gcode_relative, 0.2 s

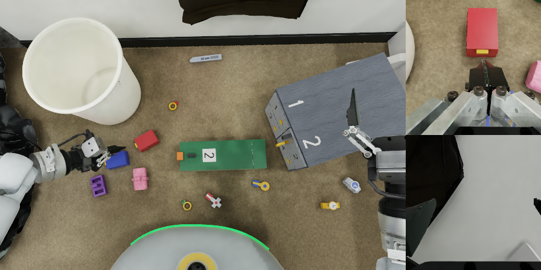R 464 -243 474, 98 13 18, -1 -80 61, 100. L 412 310 69, 33 -55 -76, -86 -51 0, 0. Camera 306 1 860, 19 8 -98, 3 -100 -7

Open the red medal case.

T2 G91 G1 X5.3 Y-8.6 Z-23.3
